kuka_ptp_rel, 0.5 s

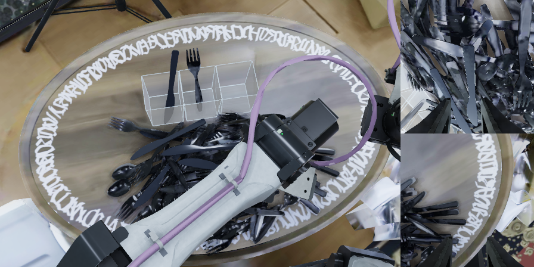R joints -24 73 61 -65 1 5, 229 -333 161, 21 -11 -97, -47 -88 0, 29. L joints -62 114 95 -65 -9 56, 217 -111 116, 19 -1 -98, -87 45 -18, 25. Camera 68 12 805, 32 -7 -95, -21 -98 0

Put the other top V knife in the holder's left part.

R: PTP_REL {A1 -0.07, A2 0.49, A3 0.18, A4 0.00, A5 -0.01, A6 -0.05}
R: GRIP(29.5)
L: PTP_REL {A1 0.52, A2 1.06, A3 -4.04, A4 4.83, A5 -0.04, A6 -0.93}
L: GRIP(25.6)
